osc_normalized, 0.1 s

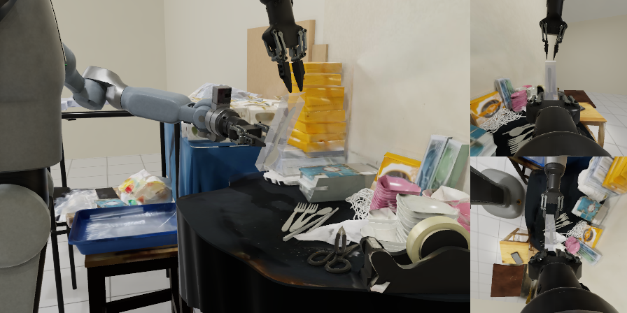R 536 -138 312, 12 -25 -96, 97 24 5, 25. L 523 -67 185, 17 -98 -8, -98 -17 -1, 46. Camera 118 -893 379, 35 91 -24, 93 -36 0

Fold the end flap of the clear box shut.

[0.003, -0.002, -0.015, 0.000, 0.000, 0.000, 0.50, 0.000, 0.000, 0.000, 0.000, 0.000, 0.000, 0.31]
